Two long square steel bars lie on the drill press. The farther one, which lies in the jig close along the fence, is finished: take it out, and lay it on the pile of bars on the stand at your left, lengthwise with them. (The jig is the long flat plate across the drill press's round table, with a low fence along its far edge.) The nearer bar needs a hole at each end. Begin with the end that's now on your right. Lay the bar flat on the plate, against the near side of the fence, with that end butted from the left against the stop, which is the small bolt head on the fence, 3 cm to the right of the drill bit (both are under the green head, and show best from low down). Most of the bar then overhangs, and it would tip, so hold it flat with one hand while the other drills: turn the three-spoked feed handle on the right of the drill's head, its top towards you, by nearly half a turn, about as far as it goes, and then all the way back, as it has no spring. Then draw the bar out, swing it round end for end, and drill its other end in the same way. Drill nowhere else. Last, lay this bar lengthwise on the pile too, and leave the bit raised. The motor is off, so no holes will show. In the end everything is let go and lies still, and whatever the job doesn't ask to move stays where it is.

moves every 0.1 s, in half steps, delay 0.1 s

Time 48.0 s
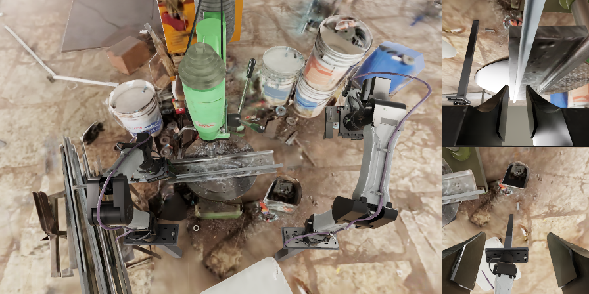C559 R593675360504586551600499495087 L445739353528596503487501599025

L511512513
L503504511
L500502508
L500502506
L500502506
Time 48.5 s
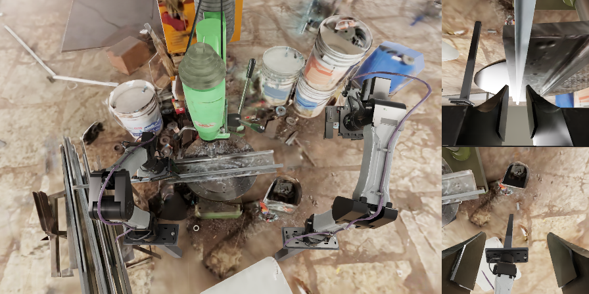C559 R593675360504586551600499495087 L447741354528596503489500599025

L500504506
L501502504
L501500504
hold
hold
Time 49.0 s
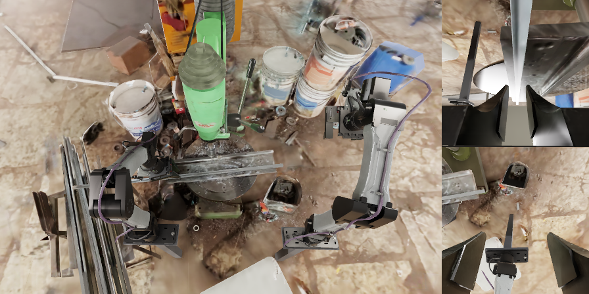C559 R593675360504586551600499495087 L447741354528596503489500599025

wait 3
L500510500
L501518502
L501524502
L501526498
L500528494
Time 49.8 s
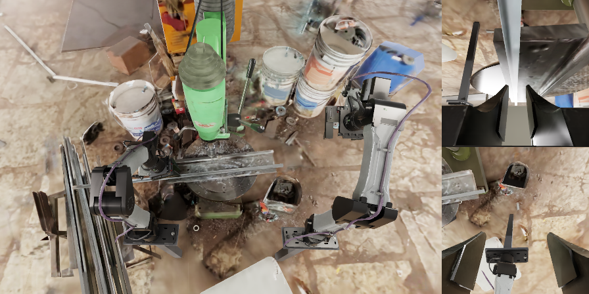C559 R593675360504586551600499495087 L447743356528596504489499599025

L499530487
L499534483
L499534483
L500532485
L500532485
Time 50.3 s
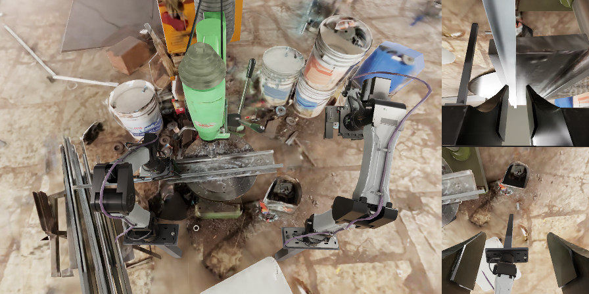C559 R593675360504586551600499495087 L447746356528596504489499599025

L499530483494500500500
L499530483494500500500
L499530483493500502500
L497530482493500502500
L495530482493500504500
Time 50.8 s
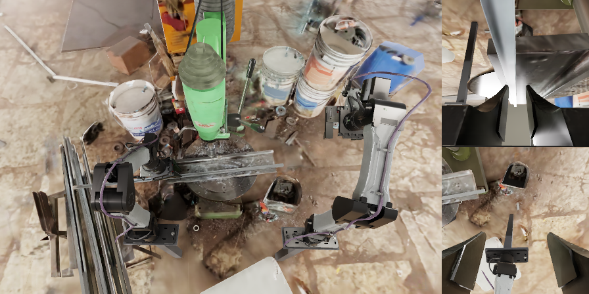C559 R593675360504586551600499495087 L448746357530595505489499599025

L495530482493500504500
L495530482493500504500
L495530482493500504500
L495530482493500504500
L495530482493500504500
L495530482493500504500
L495530482493500504500
L495530482493500504500
L495516482493500504500
L495504482493500504500
L495498482495500505500
L495492482495500505500
L495492482495500505506
L495492482495500505506
L495496482
L495500482
L495504482
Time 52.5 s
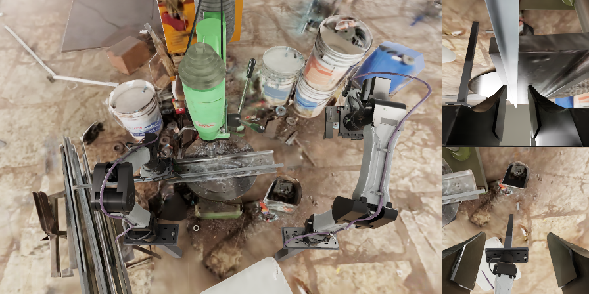C559 R593675360504586551600499495087 L448746356529595504489500599030

L493508481
L493512481
L493514481
L493518481
L493522481
L494524484
L494526486
L494524486
L492522483
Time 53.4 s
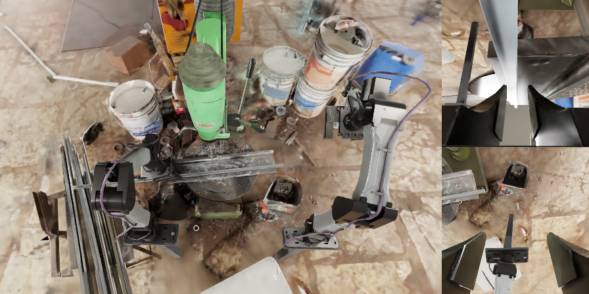C559 R593675360504586551600499495087 L448747357529595504489499599030

L493518481
L493516479495500503500
L493516479495500503500
L493516479495500503500
L494512486
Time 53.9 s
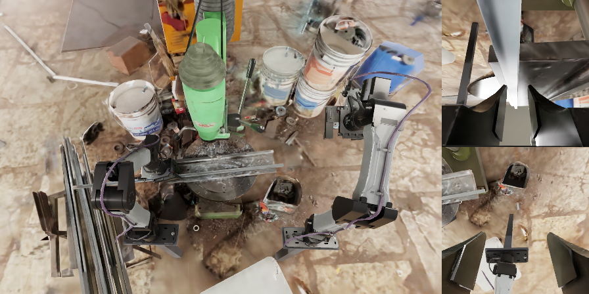C559 R593675360504586551600499495087 L448748356529596504489500599030

L494506492
L496506493
L496506493
L496506493
L496504493
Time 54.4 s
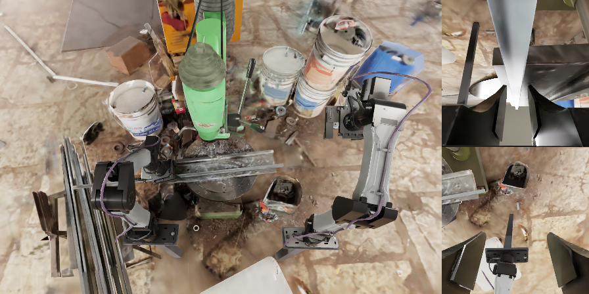C559 R593675360504586551600499495087 L448749355530595504489500599030

L496504491
L496504491
L496506491
L496506491
L498504491
L499500496
L500494500
L498496499
L498498499
L498500501497498503470
L498498501497498503470
L498498501497498503486
L498500501497498503489
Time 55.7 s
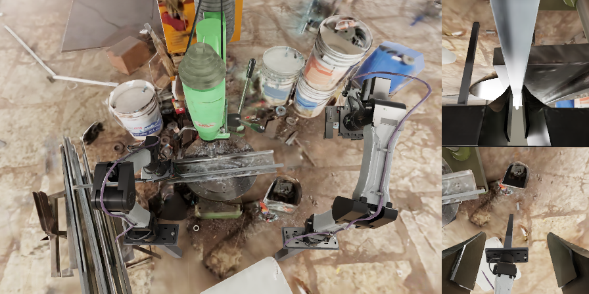C559 R593675360504586551600499495087 L448749355530595504489500599012

L498498501497498503489
L498498501497498503489
L498496501
L498492501
L498484501
L498476501
L496466501
L496456501
L493444502
L493432504
L495434509504502499490
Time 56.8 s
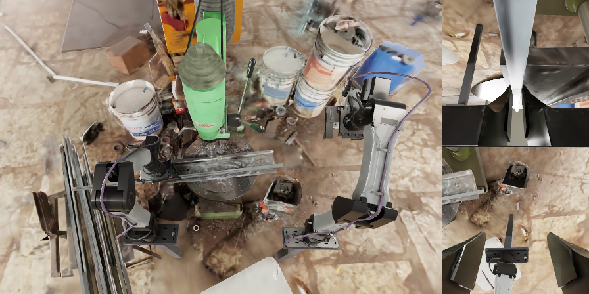C559 R593675360504586551600499495087 L446748353526597499488504599012

L503434513508504494490
L497432518513508491490
L491428518513510489490
R496500501501500502500 L475422516514514487490
R491500504502502507500 L463418512515516485490
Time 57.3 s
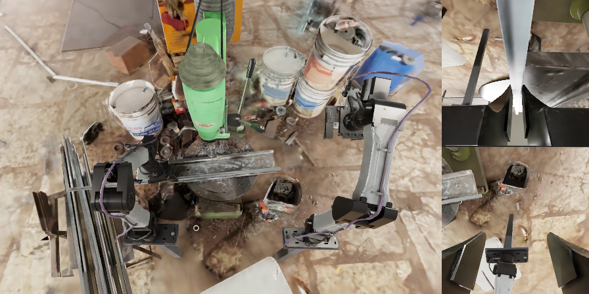C559 R593675360504586551600499495087 L443747351524597495490507599012

R464498511504506522500 L446416508515518483490
R437498516508510538500 L439416503514518481490
R405492521508514558493 L432420499510518480490
R376486525510516574493 L430426499508516479490
R361472521508518583491 L428438498504516478490
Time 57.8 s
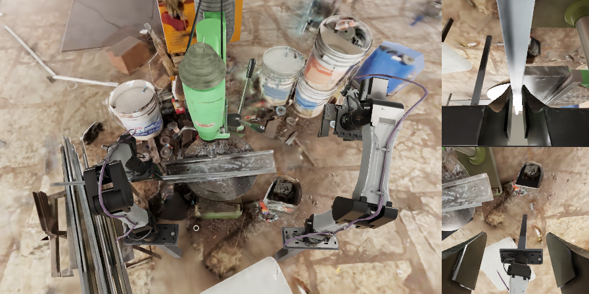C559 R585676361493585552598515489083 L426742350523597497493505600012

R356460515504518588495 L428446496502514478490
R357446505499518591493 L428448498502514478490
R359438498493514591495 L429448501502512478490
R364430488484512593493 L427450506504512478490
R368424481480508592495 L427452508504510480490
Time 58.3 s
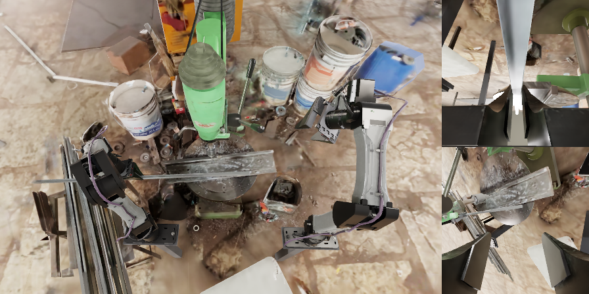C559 R562671363460575553578558477071 L405742351525597495497506600012

R377420471472504592493 L427454508505508481490
R382414460466500590495 L425456508505506481490
R395408454461494587493 L429458509505504483490
R403406446456490583495 L431460509503502482490
R416406439450484580493 L443458509503500482490
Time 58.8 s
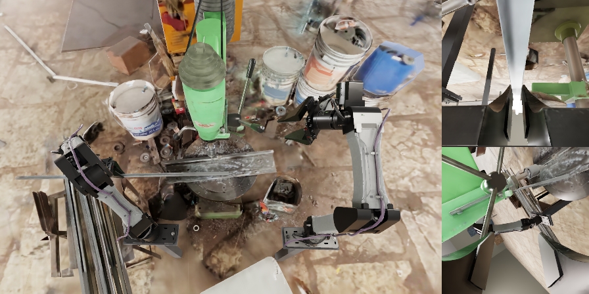C559 R542660359429556542541582459061 L383745355524597497498504600012

R423406433445480576500 L454456508504498480490
R439412435448478566495 L474452503504498480490
R452418436450478559500 L486450504505498483490
R469436450465482544500 L501448504504498485490
R480452459476484533500 L509446505506498485490
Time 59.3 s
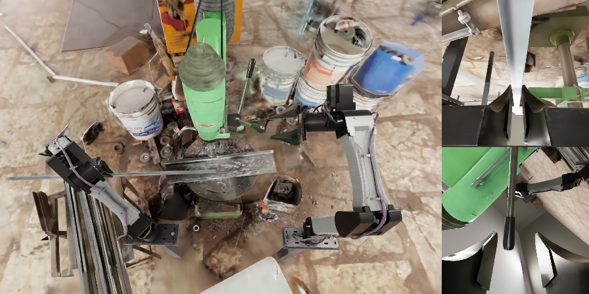C559 R530648351409535522514576436054 L370748357525597497497503600012

R488464470488488521500 L513446504506498485490
R492472477494490515500 L513446504506498485490
R493480479497492512500 L513444504506498485490
R493482479499492510500 L515444504506498485490
R495484480500492508500 L516444502506498487490
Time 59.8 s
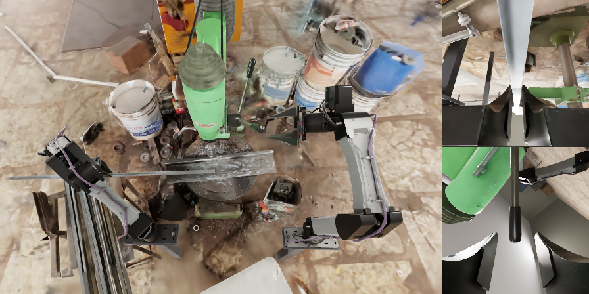C559 R529645350406529518509571430054 L370748357525597497498503600012

R495484480500492508500 L516444502506498485490
R497486482500492506500 L518448501504498485490
R497490487501494504500 L526456497502498484490
R498496493 L535466493499498483490
R499498496 L539474488497498482490
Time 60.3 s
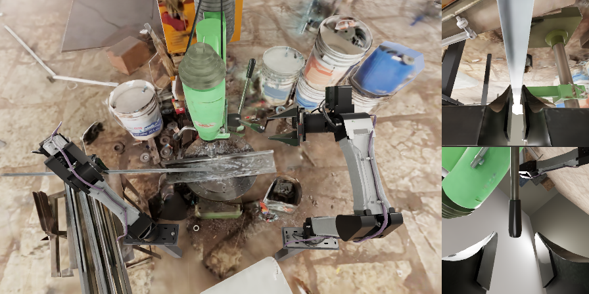C559 R528643347404526515509572431054 L367744359524597501497499600012

L532476488496498486490
L523482492496500491490
L512486493
L505490497
L500492500
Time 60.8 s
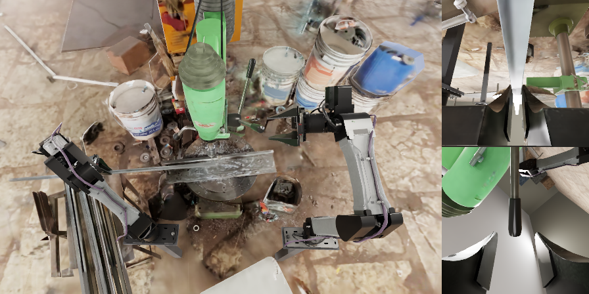C559 R528643347404525514509572431054 L372742357533595500496502600012

L498494501
L498494501
L498494499
L496496499
hold
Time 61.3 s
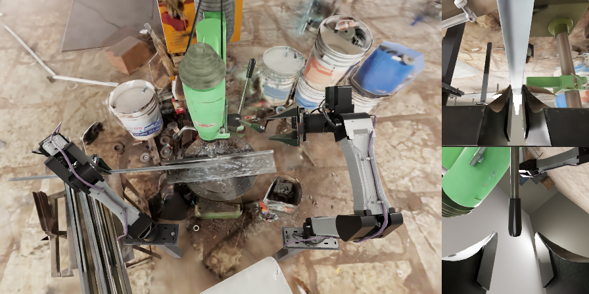C559 R528643347404525514509572431054 L371741357532595500496501600012

hold
hold
hold
hold
hold
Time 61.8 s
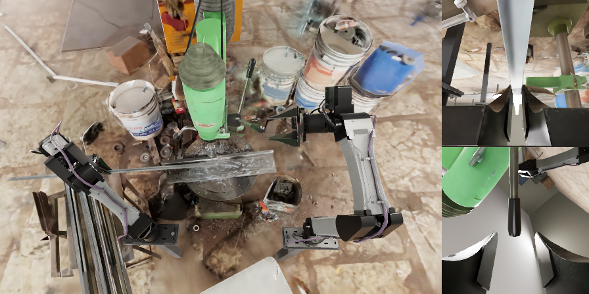C559 R528643347404525514509571431054 L371741357531595500497501600012

hold
L498504499
L500504500499500502490
L499504502499500504490
L501506502500500506490
L501510504499498510490
L502512509501498511490
L501518513501498513490
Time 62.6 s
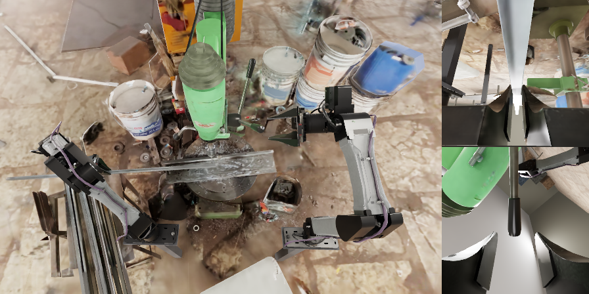C559 R528643347404525514509572431054 L371741357530595499497502600012

L499522516503498513490
L498526516503496513490
L496526515503496513490
L491522516503494511490
L491518516503494511490
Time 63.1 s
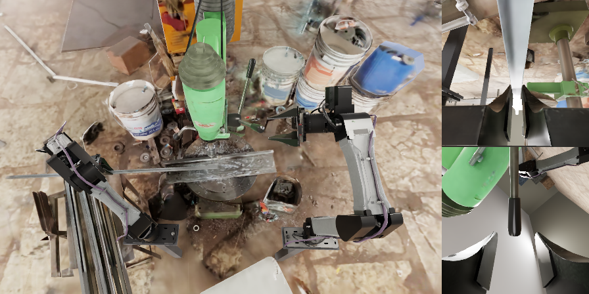C559 R528643347404525514509572431054 L372743358526596498496503600012

L492516514504492509490
L492514512504492509490
L495512511504492507490
L495512511504492507490
L493510510504492507490
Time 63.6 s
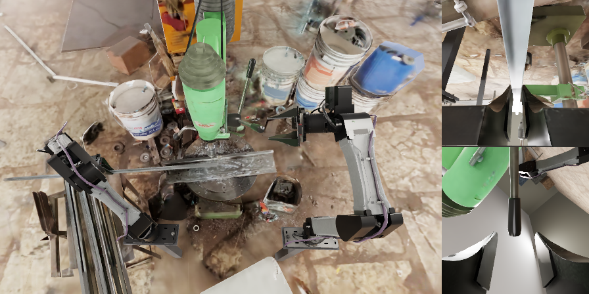C559 R528643347404525514509572431054 L372744358525597498493503600012

L493510510504492507490
L493510510504494507490
L493508510504494507490
L493506510504494507490
L494504507503496505490
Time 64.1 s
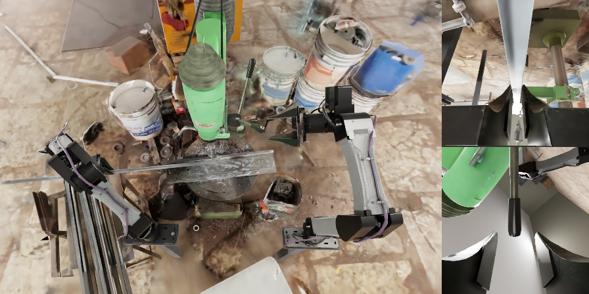C559 R528643347404525514509572431054 L372745359523597500489503599012

L496502505
hold
L498502501502498501490
hold
hold
L497500503
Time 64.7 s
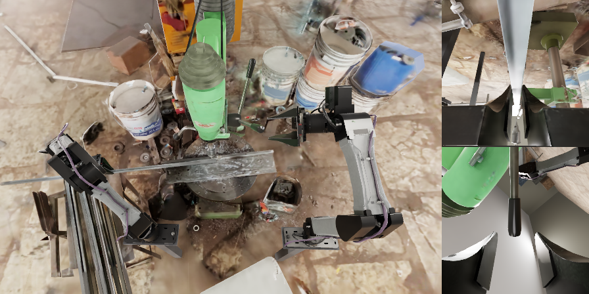C559 R528643347404525514509572431054 L372745359522598501487502599012

L497500503
L495500503
L497500503
L497500503
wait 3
R493502502 L499500502
R486502504 L502500501
R473504507498502499494 L506500502
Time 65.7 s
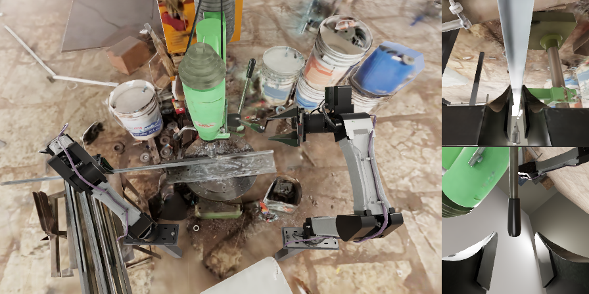C559 R527643347404526514509572431054 L372745360522598501487501599012

R465508513498504501494 L510500503499498502490
R460512516498504501492 L512500501
R460512522498506501495 L515502504
R468508526499508502493 L517504507
R472508525499508502495 L515504506
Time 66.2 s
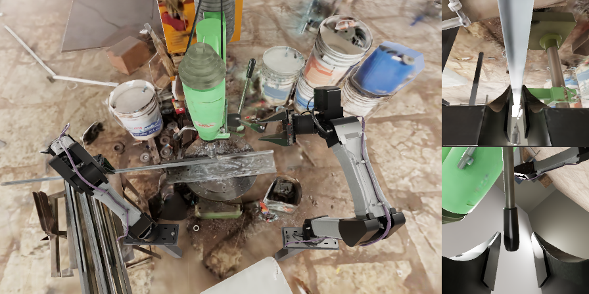C559 R520644346404526511511570430043 L373745360521598502487501599012

R481506522501508502500 L510506507
R487504517503506503500 L507506506
R492504514502506501500 L507506506
R495502511 L507506506
R495502509502504501482 L507506506
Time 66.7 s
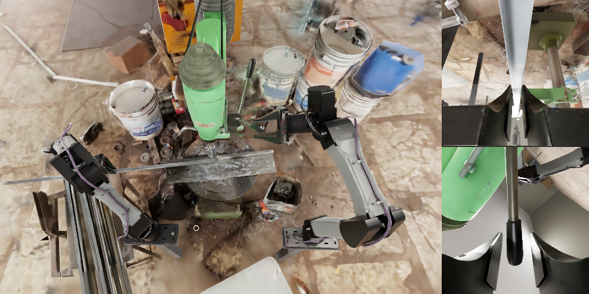C559 R517645348404527513510570429039 L374745360521598502487500599012

R497502510501504502482 L507504504
R497502510503504503477 L508504502
R498502508501502502487 L508504502
R498504508501502502488 L508504502
R498504508502502501488 L508504502
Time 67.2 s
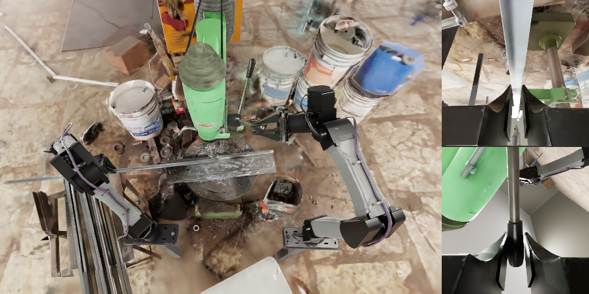C559 R516645348404526514509570429022 L374745361520598503488500599012

R498504508502502501488 L508504502
R498504508 L508504500
R498504508 L508502500
R498504506 L508502500
R498504506 L508502500
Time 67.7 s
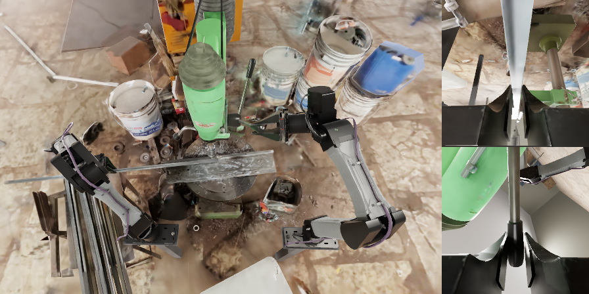C559 R516645348404525514508571430021 L374746361519598502488501599012

R498504506 L506502500
R498504506 L506502500
R498504506 L506500500
R498504506 L506500500
R498504506 L506500500
R498504506 L506500500
R498504506 L506500500
R498504506 L506500500
R498510499507498498490 L506500500
R498516493513498497490 L506500502
R496534476528494496490 L506500502
R496552463544490492490 L506500502
R493578450563484489490 L506500502
R492596446577480486490 L506500502
